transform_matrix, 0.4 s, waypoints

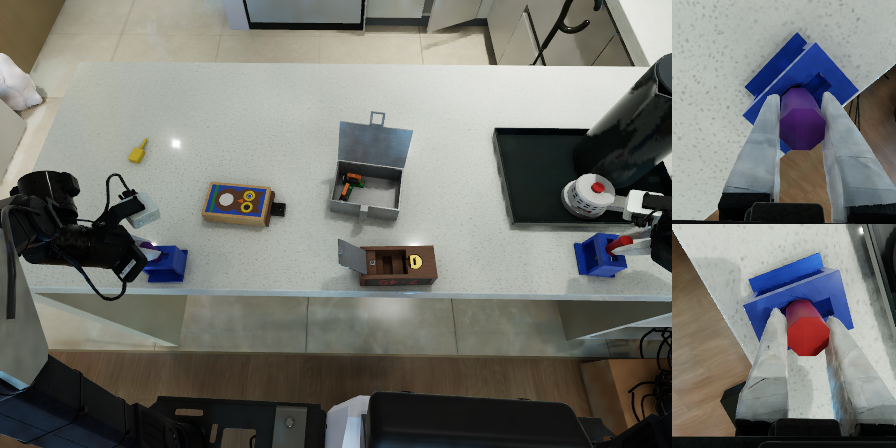R 344 -413 84, 14 31 -94, 92 -39 1, 19. L 296 407 86, 28 -25 -93, -67 -74 0, 20. Camera 72 74 691, 43 2 -90, 4 -100 0
right matrix: 0.368 0.919 0.139 0.344 0.865 -0.394 0.311 -0.413 0.341 0.006 -0.940 0.084; gripper: 0.019
left matrix: 0.688 -0.668 0.283 0.296 -0.619 -0.744 -0.252 0.407 0.379 -0.001 -0.925 0.086; gripper: 0.020

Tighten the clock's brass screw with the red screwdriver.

right matrix: 0.368 0.919 0.140 0.344 0.865 -0.394 0.311 -0.413 0.341 0.007 -0.940 0.084; gripper: 0.000
left matrix: 0.688 -0.671 0.277 0.297 -0.623 -0.741 -0.249 0.406 0.372 -0.001 -0.928 0.084; gripper: 0.000
